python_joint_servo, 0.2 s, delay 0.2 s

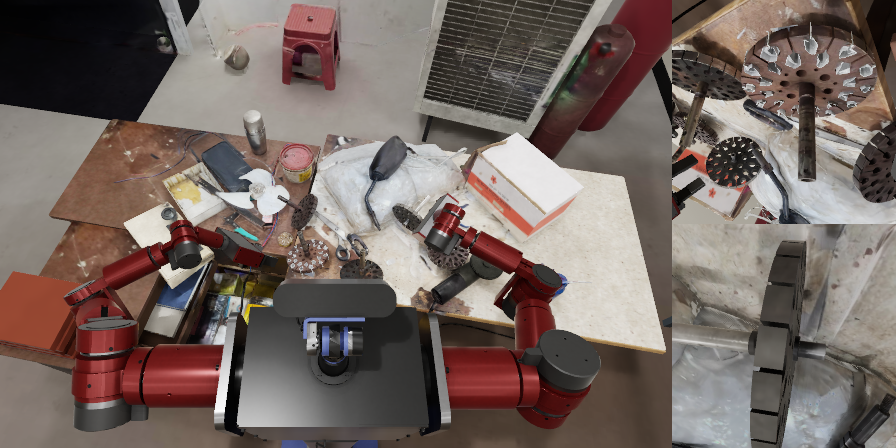R joints 157 -72 14 79 47 -78 7, 542 -302 144, 43 3 -90, -73 61 -32, 78. L joints -119 -56 150 -116 -54 59 158, 403 204 173, 13 -64 -75, 67 62 -42, 77. Camera -141 4 1255, 52 -1 -85, 0 -100 1
right.servo_j([2.744, -1.250, 0.250, 1.386, 0.820, -1.353, 0.115])
right.gripper.move(0.078)
left.servo_j([-2.077, -0.981, 2.611, -2.024, -0.935, 1.038, 2.754])
left.gripper.move(0.077)

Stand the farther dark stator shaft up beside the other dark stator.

right.servo_j([2.749, -1.265, 0.427, 1.239, 0.988, -1.274, -0.054])
left.gripper.move(0.078)
